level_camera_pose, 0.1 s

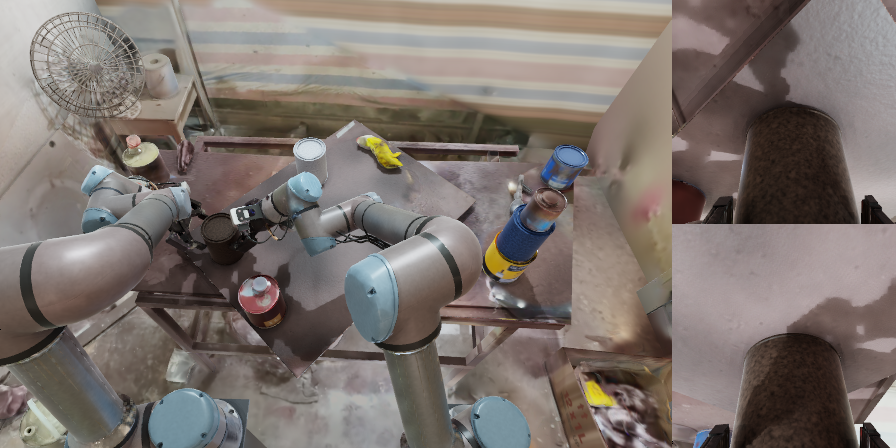R -262 943 616, -71 71 2, -2 0 -100, 87. L -333 942 615, 70 71 -1, 2 0 100, 87. Camera 1061, 2 82 57, 100 -3 0
R434736404429571502498500400087 L417735404570571499502500600087

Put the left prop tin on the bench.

R434736404429571502498500400082 L417735404570571499502500600082
